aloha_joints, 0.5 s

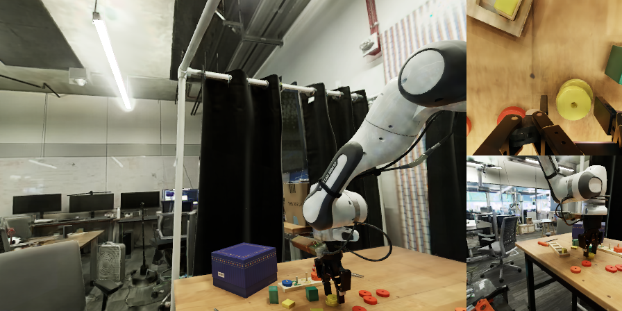R joints -15 10 8 -130 -2 140 92, 530 -66 25, 0 1 -100, 99 -13 0, 49. Camera -44 499 369, 91 -40 14, -40 -92 -5
[-0.260, 0.180, 0.134, -2.264, -0.043, 2.438, 1.603, 0.59]

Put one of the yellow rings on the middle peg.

[-0.251, 0.183, 0.128, -2.261, -0.057, 2.439, 1.617, 0.11]
